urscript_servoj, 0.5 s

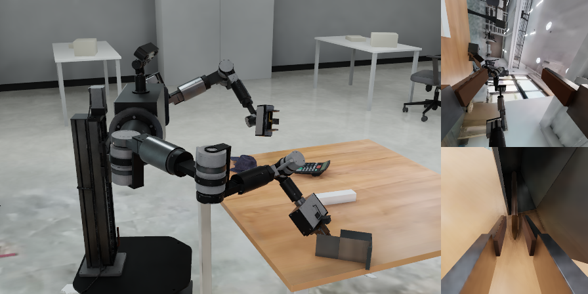R joints -3 44 1 -88 46 78 79, 742 -590 23, 58 -36 -73, -53 -85 0, 21. L joints -22 71 51 -93 83 60 66, 641 45 254, 31 -90 29, 8 33 94, 74. Torso joints 424. Base. Head -14 36. Camera 339 -1922 851, 3 94 -34, 100 -3 0
servoj([-0.0548, 0.7606, 0.0110, -1.5381, 0.7994, 1.3571, 1.3824]) # right
rq_move(181) # right
servoj([-0.3808, 1.2383, 0.8843, -1.6278, 1.4434, 1.0485, 1.1528]) # left
rq_move(0) # left
set_torso([0.424])
set_base([0.000, 0.000, 0.0000])
set_head([-0.2444, 0.6274])

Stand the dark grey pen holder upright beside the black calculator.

servoj([-0.0098, 0.7536, 0.0242, -1.5541, 0.8340, 1.3974, 1.3571]) # right
set_base([0.000, 0.000, -0.0005])
set_head([-0.2423, 0.6262])
